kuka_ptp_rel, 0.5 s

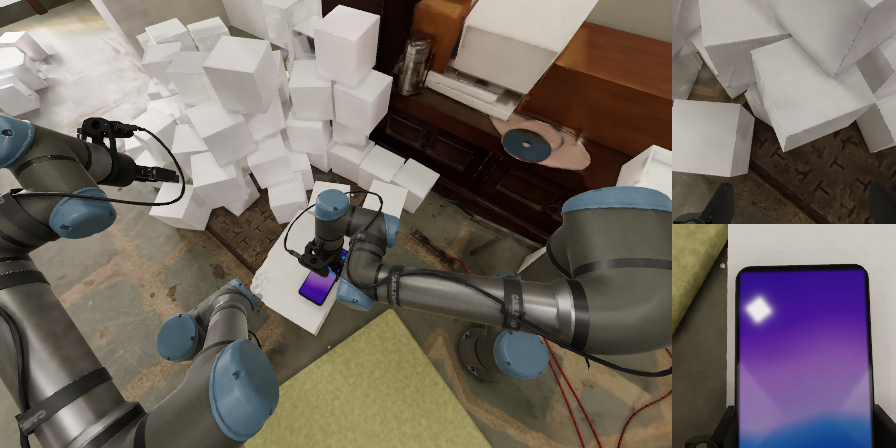R joints -14 -101 -102 -65 104 -78, 204 65 172, -23 11 -97, 45 89 -1, 82. L joints -46 -53 -110 -86 72 40, 371 500 418, 49 0 -87, -1 -100 0, 87. Camera -21 2 923, 47 4 -88, 4 -100 -3

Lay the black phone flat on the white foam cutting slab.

R: PTP_REL {A1 -0.01, A2 -0.59, A3 -1.02, A4 1.64, A5 -0.03, A6 0.00}
R: GRIP(41.4)
L: GRIP(47.6)
